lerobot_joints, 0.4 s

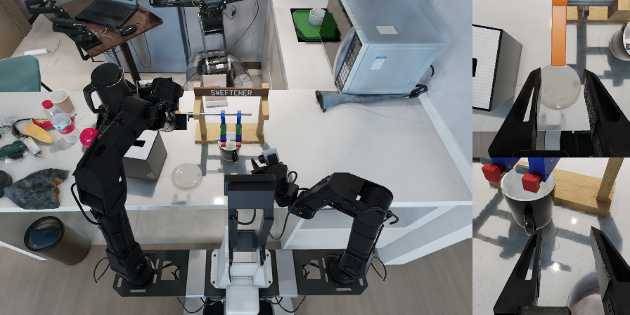R joints 53 105 -30 -55 -33 10, 314 -57 151, 90 32 -31, 34 -94 0, 37. L joints -25 102 -108 59 15 -19, 366 212 275, 59 0 -80, 0 -100 1, 33. Camera -172 32 904, 55 -2 -84, -1 -100 1
{"right_j1.pos": 52.8, "right_j2.pos": 105.5, "right_j3.pos": -30.4, "right_j4.pos": -55.4, "right_j5.pos": -32.8, "right_j6.pos": 10.2, "right_grip.pos": 37, "left_j1.pos": -25.0, "left_j2.pos": 102.4, "left_j3.pos": -108.4, "left_j4.pos": 59.2, "left_j5.pos": 14.6, "left_j6.pos": -19.2, "left_grip.pos": 32}

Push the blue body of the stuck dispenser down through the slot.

{"right_j1.pos": 52.7, "right_j2.pos": 105.5, "right_j3.pos": -30.3, "right_j4.pos": -55.5, "right_j5.pos": -32.8, "right_j6.pos": 10.2, "right_grip.pos": 37, "left_j1.pos": -18.6, "left_j2.pos": 99.2, "left_j3.pos": -104.7, "left_j4.pos": 57.9, "left_j5.pos": 7.9, "left_j6.pos": -7.1, "left_grip.pos": 31}
